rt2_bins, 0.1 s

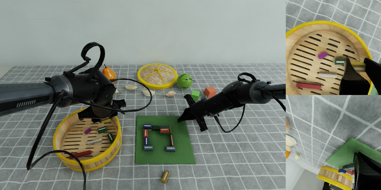R 382 -130 19, 10 60 -79, -89 -30 -34, 0. L 350 155 82, 33 12 -94, 38 -93 2, 31. Camera 4 27 507, 73 -1 -68, -1 -100 0

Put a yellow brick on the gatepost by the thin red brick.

0 128 128 128 128 128 128 255 125 117 130 127 128 122 191
